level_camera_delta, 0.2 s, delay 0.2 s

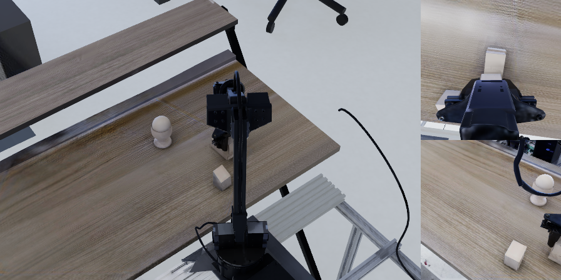R 37 981 906, 1 100 0, 68 0 73, 30. Camera 1032, 0 73 68, 100 0 0

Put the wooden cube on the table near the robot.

R500475498500500500493
